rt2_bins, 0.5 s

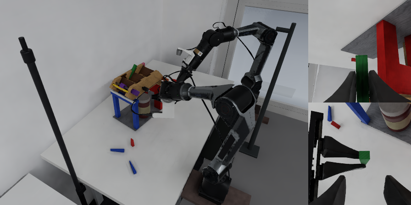R 273 24 245, 37 50 -79, 35 -86 -38, 38. L 293 78 168, 26 -67 -70, 91 42 -6, 11. Camera -27 787 775, 38 -68 -63, -87 -49 0

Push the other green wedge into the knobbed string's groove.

0 131 131 122 128 128 128 148 127 128 128 128 128 128 255
